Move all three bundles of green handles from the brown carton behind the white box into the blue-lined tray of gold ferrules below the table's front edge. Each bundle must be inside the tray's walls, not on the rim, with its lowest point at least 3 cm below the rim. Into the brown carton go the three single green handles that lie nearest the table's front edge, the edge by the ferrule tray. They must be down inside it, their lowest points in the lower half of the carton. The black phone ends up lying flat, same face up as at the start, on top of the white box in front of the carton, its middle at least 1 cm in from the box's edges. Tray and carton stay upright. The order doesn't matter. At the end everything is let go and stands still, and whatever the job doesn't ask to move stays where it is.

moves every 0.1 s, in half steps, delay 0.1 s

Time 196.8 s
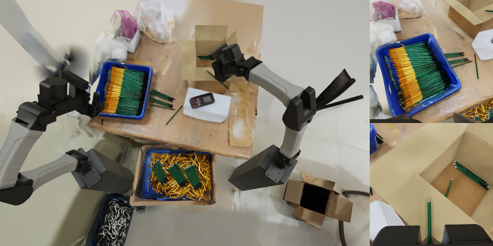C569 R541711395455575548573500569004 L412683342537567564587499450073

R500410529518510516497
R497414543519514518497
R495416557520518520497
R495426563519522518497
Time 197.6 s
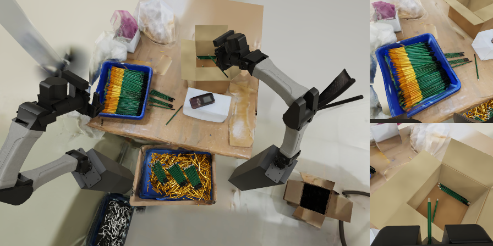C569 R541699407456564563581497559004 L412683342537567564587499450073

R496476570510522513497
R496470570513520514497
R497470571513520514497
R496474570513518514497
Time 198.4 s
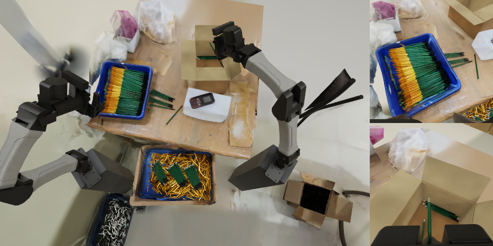C569 R540699425464556575589497545004 L412683342537567564587499450073

R499492566509516509497
R501500561507514510497
R502512549503512507497
R501522541501508506497
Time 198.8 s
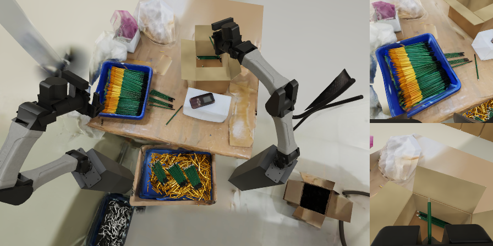C569 R540701433468553578592497540004 L412683342537567564587499450073

R500510529501506506497
R500498520501504506497
R499484513503504507497
R498476514504504509497
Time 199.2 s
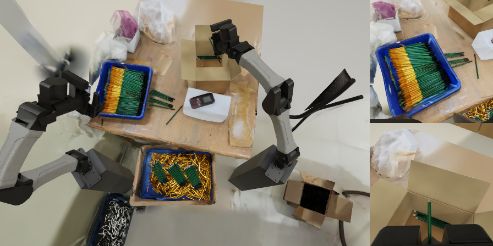C569 R540706435469555578592497539004 L412683342537567564587499450073

R499478513504504509497
R499478513504504509497
R500486511502502505497
R499492507
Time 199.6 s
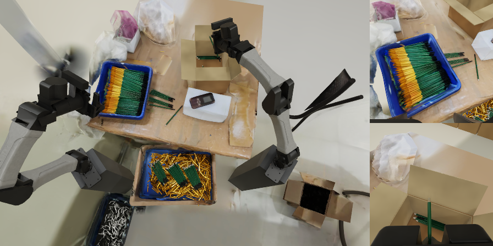C569 R540703437469553579593499537004 L412683342537567564587499450073

hold
R497508499
R497508499
R497506499
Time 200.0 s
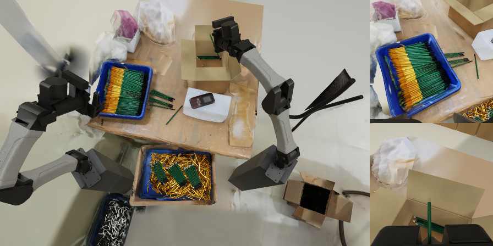C569 R540702437469552580593499537004 L412683342537567564587499450073

hold
hold
R499496498
R499496498
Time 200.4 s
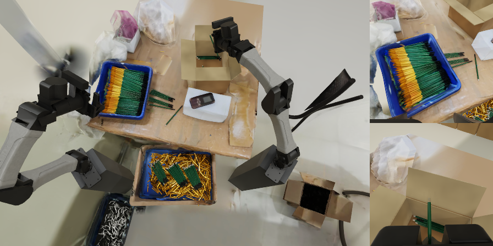C569 R540703437469553579593499537004 L412683342537567564587499450073

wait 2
R499508498
R500518500497500499497
R501530497
R501542497492500497497
R502552495491500495497
R502556495489500496497
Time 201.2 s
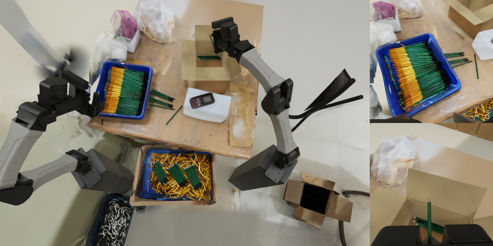C569 R540704438469552580593499537004 L412683342537567564587499450073

R502566495489500494497
R502570495487500495497
R502574495487500495497
R502574495487500495497
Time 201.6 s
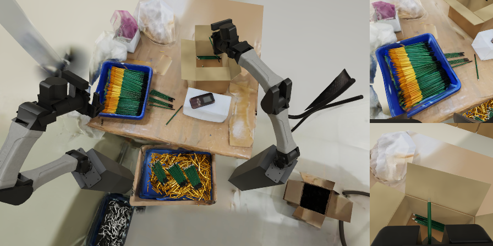C569 R540708438470555578593499537004 L412683342537567564587499450073

R503572492489500496497
R502568490489500496497
R504562481487502495497
R502548475489502496497
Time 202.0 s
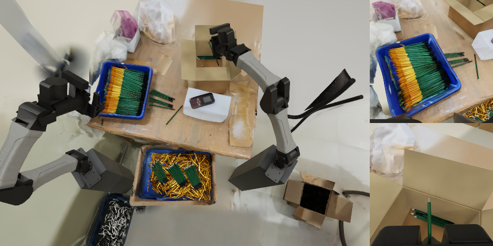C569 R540715437470558576593499537004 L412683342537567564587499450073

R503536468490500498497
R503520462493500499497
R500488461
R496454462
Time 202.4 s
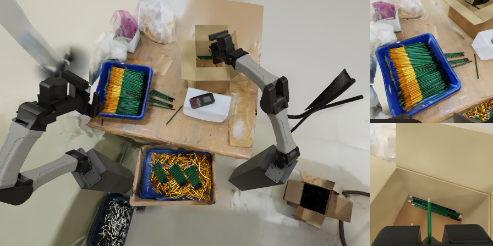C569 R542727433474565571593498536004 L412683342537567564587499450073

R492428462510500507497
R490420463511500506497
R493434470509500505497
R497452479506502504497
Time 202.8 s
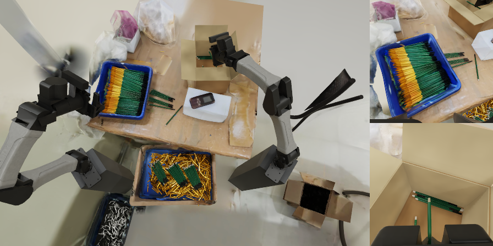C569 R541721429471563572593499538004 L412683342537567564587499450073

R501470487505502502497
R503476488
R503474488
R503472488
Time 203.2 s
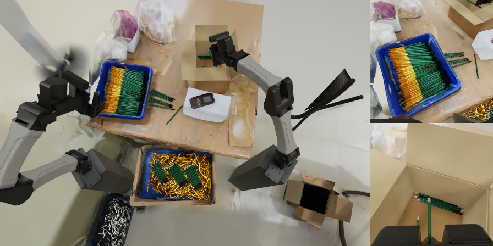C569 R541721428472564572593499537004 L412683342537567564587499450073

R500468491505502502497
R498470495506500504497
R497482499
hold
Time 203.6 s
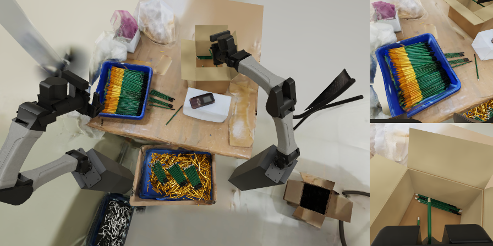C569 R541715428471560574593499537004 L412683342537567564587499450073

R502512499
R502514499
R502512499
R500510500
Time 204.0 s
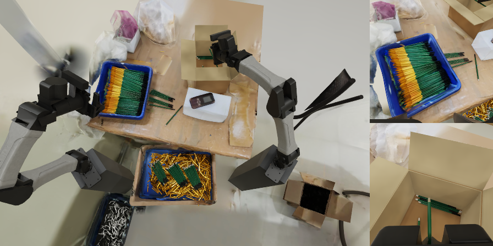C569 R541716427471560574593499537004 L412683342537567564587499450073

R500508500
R499504503
R499504503
R499504503
hold
R500496500
R500486500
R499476498
R497466499
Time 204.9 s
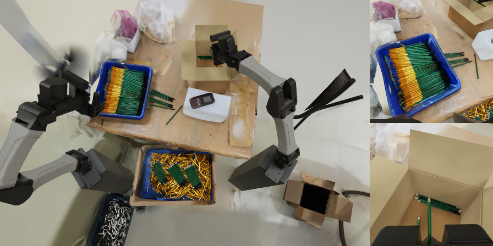C569 R541717426472562573593499537004 L412683342537567564587499450073

R495452504506500504497
R494446505509500505497
R496448500506500504497
R495440498506500504497
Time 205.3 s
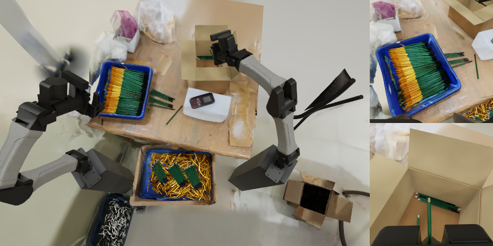C569 R542716426472563572593499537004 L412683342537567564587499450073

R494432496509500505497
R491426495510500507497
R492428488509500505497
R494422487509500505497
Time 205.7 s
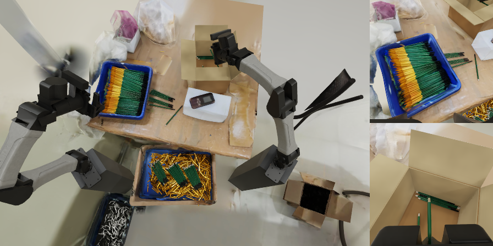C569 R542714425472564572593499537004 L412683342537567564587499450073

R493416485511502506497
R493414485512502508497
R496416482512502508497
R497424479510500507497
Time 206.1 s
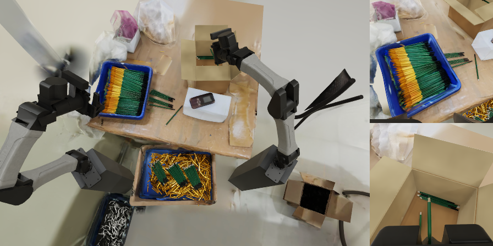C569 R541709423472563573593499537004 L412683342537567564587499450073

R499440483506500504497
R501458487
R501468493
R500468496
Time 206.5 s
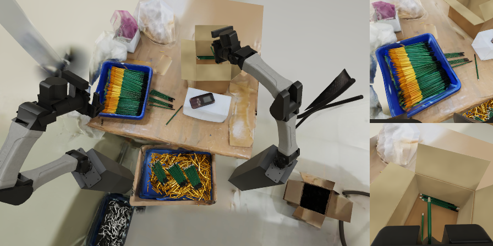C569 R541705421471562573593499537004 L412683342537567564587499450073

R500468496505502502497
R498466496505502502497
R498468496506502504497
R497468499506500504497
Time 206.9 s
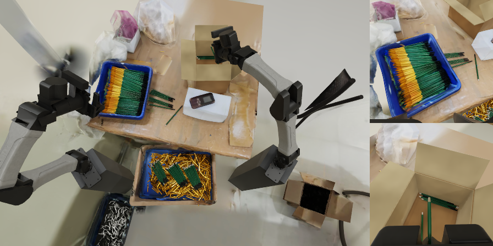C569 R541705421472562573593498537004 L412683342537567564587499450073

R500472500506500504497
R499482503
R499494503
R500502504
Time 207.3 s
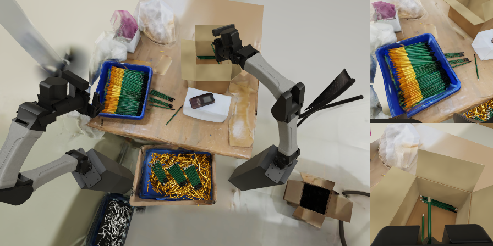C569 R541701420471560575593499537004 L412683342537567564587499450073

R499504503
R499504503
R500506500
R500506500
